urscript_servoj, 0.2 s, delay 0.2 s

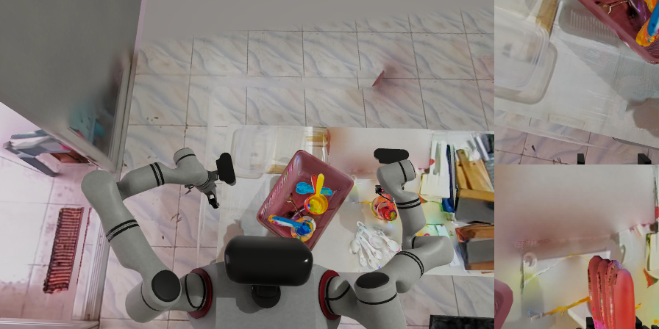R joints 27 83 -91 -90 -145 -110 201, 320 -453 146, 7 -32 -95, -13 -94 31, 44. L joints -64 -65 146 97 85 68 -162, 295 164 157, -3 -11 -99, -98 -21 5, 62. Camera 58 39 1249, 31 1 -95, 2 -100 0
servoj([0.4652, 1.4493, -1.5844, -1.5702, -2.5331, -1.9123, 3.5019]) # right
rq_move(78) # right
servoj([-1.1195, -1.1299, 2.5468, 1.6887, 1.4881, 1.1921, -2.8272]) # left
rq_move(2) # left

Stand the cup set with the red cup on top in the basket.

servoj([0.7064, 1.6828, -1.6964, -1.6045, -2.6253, -2.1188, 3.8113]) # right
rq_move(255) # right
